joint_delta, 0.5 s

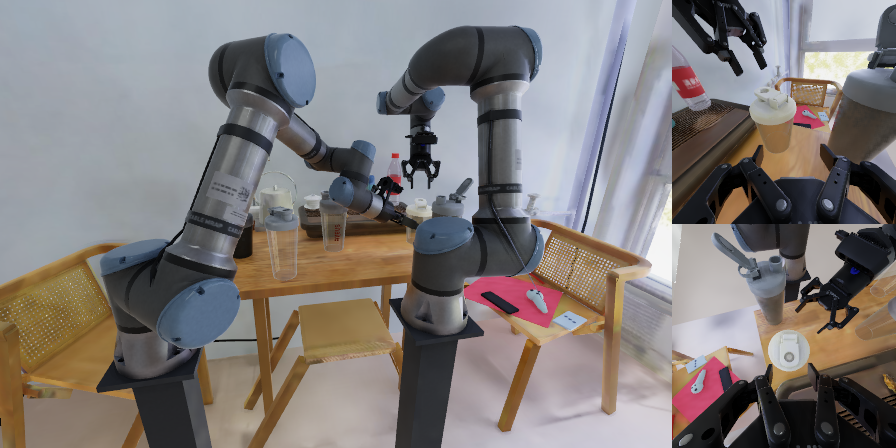R joints -97 -108 -84 -105 94 188, 462 -469 197, -45 13 -88, 28 96 0, 58. L joints -135 -123 -89 -179 -69 193, 352 -379 103, 32 -82 -48, -94 -35 -3, 88. Camera -571 49 455, 92 -18 -34, -20 -98 0

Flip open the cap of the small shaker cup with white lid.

R499499501501500502501 L510454563492508486500
